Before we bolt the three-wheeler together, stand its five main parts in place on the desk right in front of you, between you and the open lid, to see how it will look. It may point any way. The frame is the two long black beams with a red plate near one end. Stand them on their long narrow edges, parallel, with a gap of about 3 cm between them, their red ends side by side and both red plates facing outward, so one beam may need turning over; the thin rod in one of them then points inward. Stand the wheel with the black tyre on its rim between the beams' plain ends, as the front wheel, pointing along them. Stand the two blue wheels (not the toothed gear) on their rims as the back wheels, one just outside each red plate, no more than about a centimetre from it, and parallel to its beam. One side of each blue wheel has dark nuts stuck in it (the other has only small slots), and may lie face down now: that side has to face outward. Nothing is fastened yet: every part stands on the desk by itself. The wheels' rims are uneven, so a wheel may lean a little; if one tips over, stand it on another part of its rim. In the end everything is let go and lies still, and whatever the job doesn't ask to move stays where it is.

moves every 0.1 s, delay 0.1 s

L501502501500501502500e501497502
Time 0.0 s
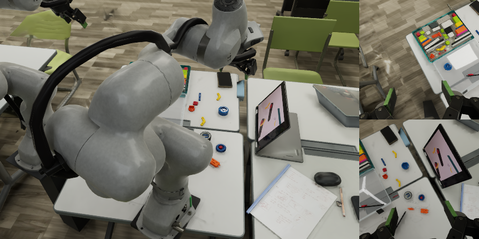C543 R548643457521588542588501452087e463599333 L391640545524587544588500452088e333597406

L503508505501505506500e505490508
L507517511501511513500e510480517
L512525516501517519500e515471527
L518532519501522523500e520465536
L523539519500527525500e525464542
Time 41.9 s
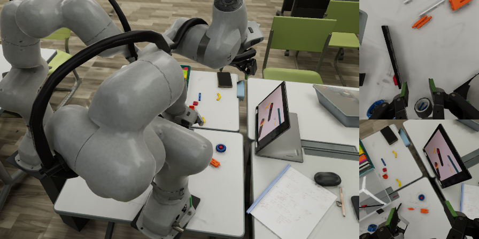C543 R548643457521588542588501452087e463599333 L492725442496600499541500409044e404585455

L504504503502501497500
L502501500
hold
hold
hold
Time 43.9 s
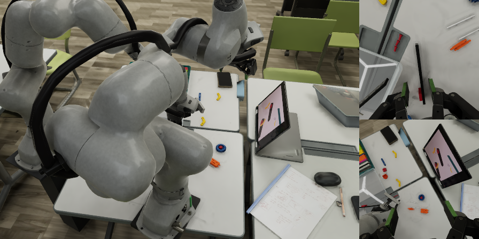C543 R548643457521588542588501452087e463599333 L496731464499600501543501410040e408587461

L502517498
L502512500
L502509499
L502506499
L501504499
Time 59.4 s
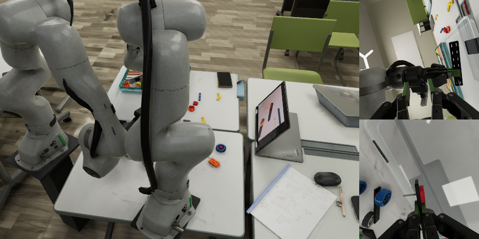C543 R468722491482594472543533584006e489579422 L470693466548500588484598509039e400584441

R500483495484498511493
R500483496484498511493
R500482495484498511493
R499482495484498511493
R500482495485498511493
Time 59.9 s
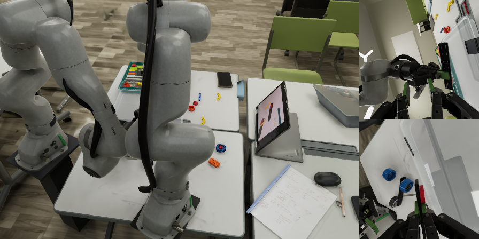C543 R468713487466577446531563571006e493584431 L470693466548500588484598509039e400584441

R501482495485498511493
R500482494484498510493
R500482495484498510493
R500482494484498511493
R500481494485499511493
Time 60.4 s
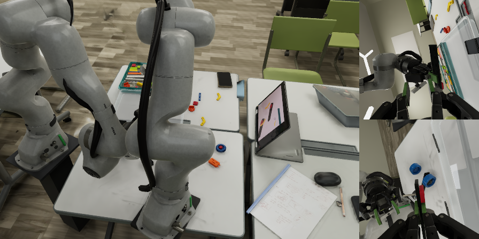C543 R468704483456551426515585550006e498593443 L470693466548500588484598509039e400584441

R500482494485499511493
R499483494485498511493
R499483493484498511493
R499484493484498511493
R497485491485498510493
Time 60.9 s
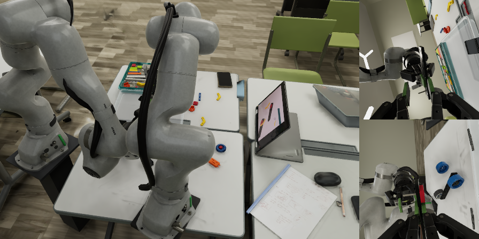C543 R468695479451519415496597524006e502604452 L470693466548500588484598509039e400584441

R496487489485498510493
R496493493491499506493
R499498499497500502493
R500497503
R500496501
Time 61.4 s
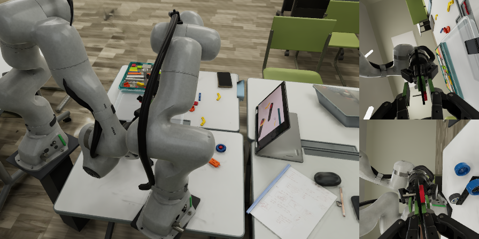C543 R467692476452500412485599508006e505611457 L470693466548500588484598509039e400584441

hold
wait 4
L505501509
L509501518
L510502521
L508501516
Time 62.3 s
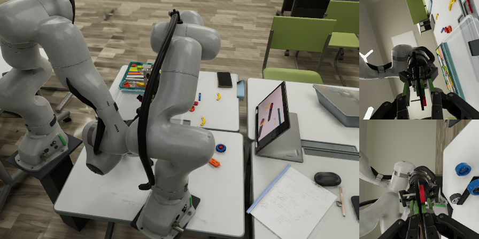C543 R467691476452500412485599508006e505611456 L473693471548500588484598509039e401584442

L506500508
L504500508
L503500506
L502500503
L501500500500500499484
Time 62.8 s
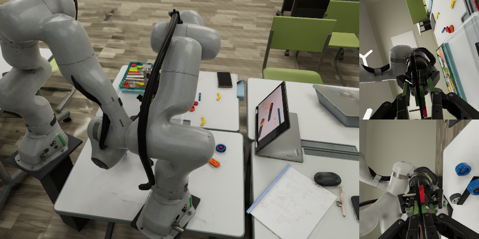C543 R467691476452500412485599508006e505611456 L475693476548500588484598509039e401584444

L501500500500500499484
L501500501500500499464
L501500501500500500475
L500500500500500500478
L500500499500500500486
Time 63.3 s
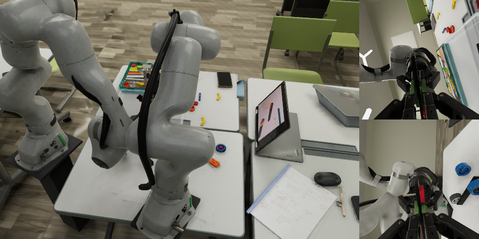C543 R467691476452500412485599508006e505611456 L475693476548500588485599508010e401584444

L500500499500500500494
L500500500500500500494
R500500500500500500537 L500500500500500500494
R500500500500500500537
R501500502500500500535
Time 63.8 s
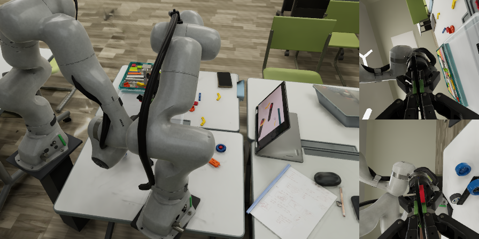C543 R467691476452500412485599508013e505611456 L475693476548500588485598508006e401584445

R502501503500500500526
R507501513500500500517 L496503492493501504494
R512501522500500500508 L492507484486502509494
R516501530 L488505481483502512494
R517501530 L488505485484501511494
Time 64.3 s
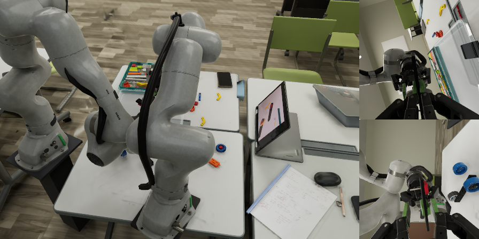C543 R470691482452500413485599508044e506615458 L474695471549515586477597496006e394580446

R516502528 L489513486485501511494
R515501527 L490513485485501511494
R512501522 L489511484484501511494
R509500519 L489510484484501511494
R504501510 L489511485484502511494
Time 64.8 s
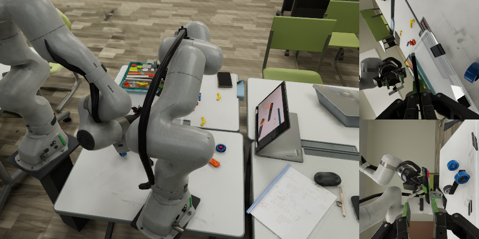C543 R477691495452500412485599508044e509629463 L469701462545548575458586470006e378574450

R501501504 L489513485484502511494
L489513485484501511494
L489512485484501512494
L490513484484502512494
L490513485483502511494
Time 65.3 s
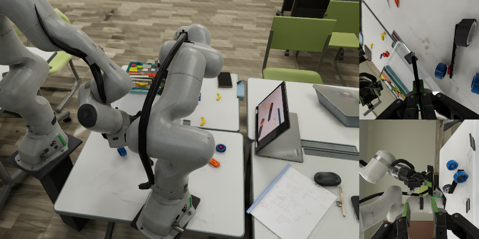C543 R478691497452500412485599508044e510632464 L463708453535576555441563450006e370572454

L489513485484501511494
L489513485484501511494
L490513484484502511494
L490515484483502512494
L494510491490501508494
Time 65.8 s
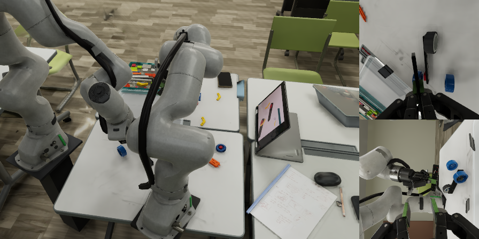C543 R478691497452500412485599508044e510632464 L458715445520594529430534438006e369572456

L496508492492501506494
L495508490491501506494
L494510490489501507494
L497506495494500504494
L498505495495500503494
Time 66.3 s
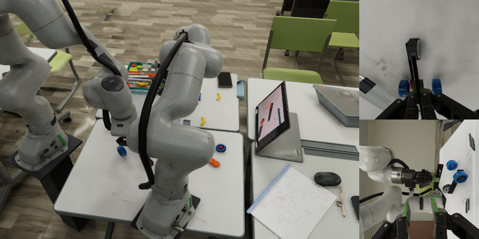C543 R478691497452500412485599508044e510632464 L456719441509599513425515435006e373572456

L498506495495501504494
L498508497494501505494
L499506496494500504494
L498506495494500504494
L498506496494501503494
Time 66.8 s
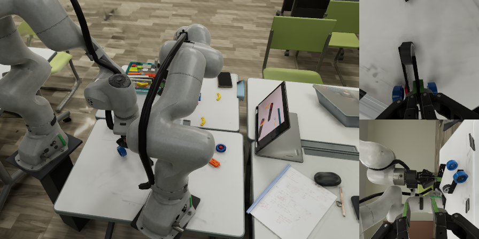C543 R478691497452500412485599508044e510632464 L455722439502600504424504435006e376573456

L499504498497500502494
hold
hold
hold
hold
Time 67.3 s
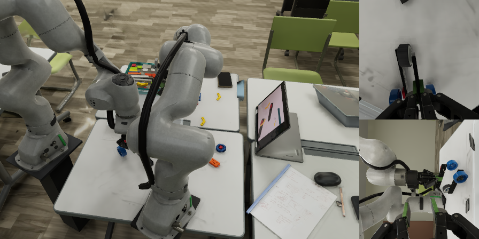C543 R478691497452500412485599508044e510632464 L454723438500600500424500435006e378573456

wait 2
L500503500
L500506500
L501507500
L501507499
L501507500
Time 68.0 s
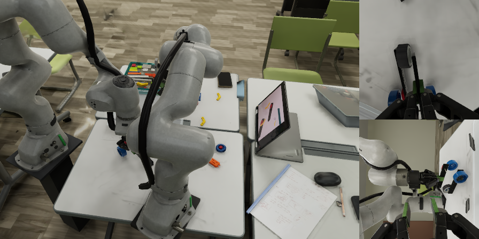C543 R478691497452500412485599508044e510632464 L454725438500600500424500435006e380574455

L501507500
L501507500
L501506500
L501506500
L501507500
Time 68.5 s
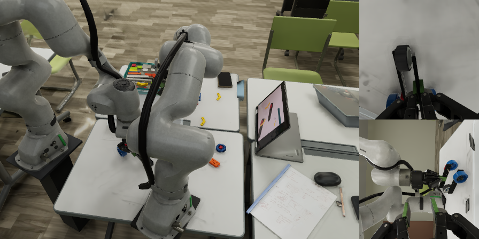C543 R478691497452500412485599508044e510632464 L454729438500600500424500435006e383575454

L501507500
L500506500
L501506500
L501507500
L501507500
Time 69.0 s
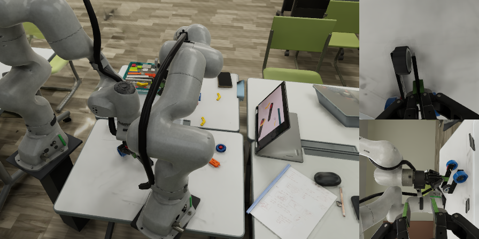C543 R478691497452500412485599508044e510632464 L454732438500600500424500435006e386576454

L501507500
L500506500
L500506500
L501506500
L501506500
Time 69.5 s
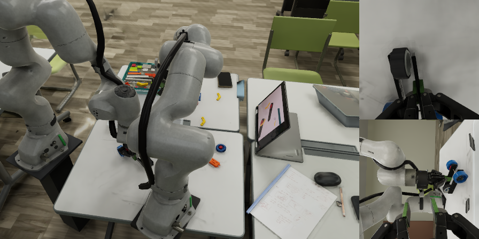C543 R478691497452500412485599508044e510632464 L454735438500600500424500435006e390577453

L501506500
L501505500
L501504500
L501504500
L500505500
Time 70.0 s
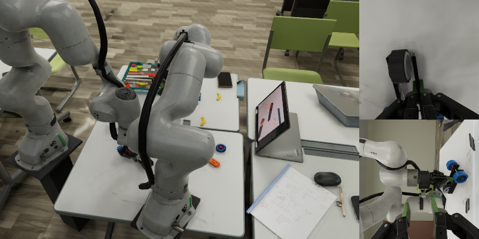C543 R478691497452500412485599508044e510632464 L454738438500600500424500435006e393578452

L500505500
L500505500
L500500500
hold
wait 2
L500500500500500500518
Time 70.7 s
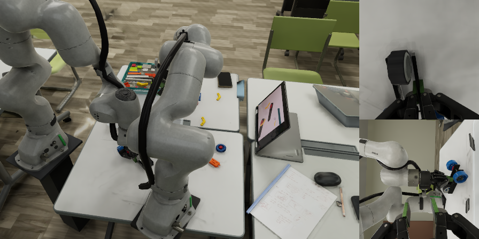C543 R478691497452500412485599508044e510632464 L454738438500600500424500435006e394579452

L500499500500500500518
L500499500500500500517
L500498500500500500507
L500490500
L499483500
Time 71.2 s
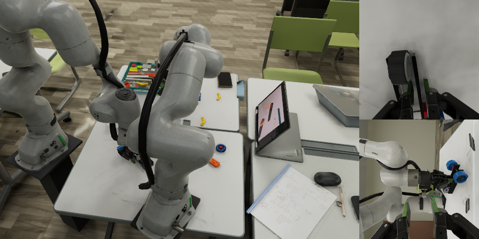C543 R478691497452500412485599508044e510632464 L454738438500600500424500435024e392578452

L499474500
L498472500
L496466503500500500529
L494461505500500501529
L489467511500500501540
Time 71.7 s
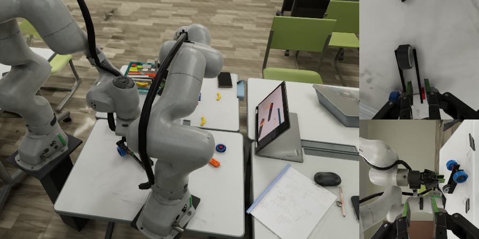C543 R478691497452500412485599508044e510632464 L454724439500600500424500435032e378573456

L485477515500500501540
L483486518499500500540
L483485518499501500531
L490490510500501500522
L496497503500500500512
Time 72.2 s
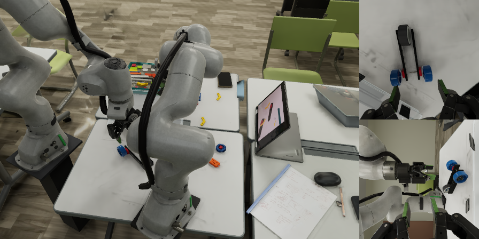C543 R478691497452500412485599508044e510632464 L447712446500600500424500435081e360571460

L501502498
hold
hold
hold
hold
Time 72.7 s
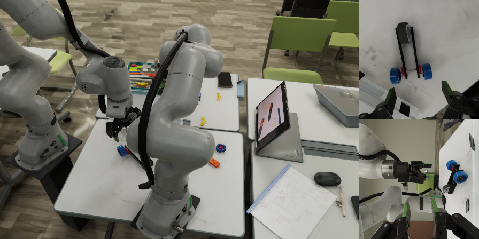C543 R478691497452500412485599508044e510632464 L447712447500600500424500435088e359571460

hold
hold
hold
hold
hold
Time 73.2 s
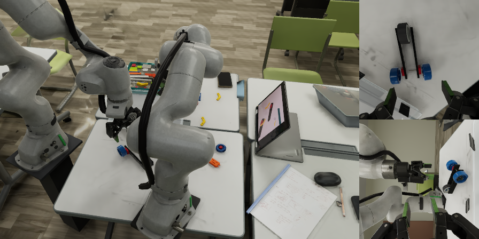C543 R478691497452500412485599508044e510632464 L447712446500600500424500435088e359571460

hold
hold
hold
hold
hold
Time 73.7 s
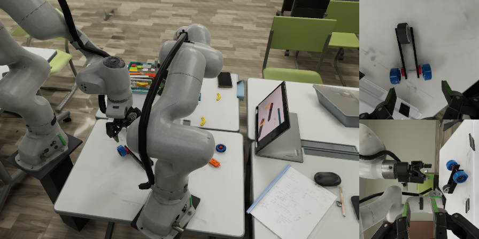C543 R478691497452500412485599508044e510632464 L447712446500600500424500435088e359571460

done
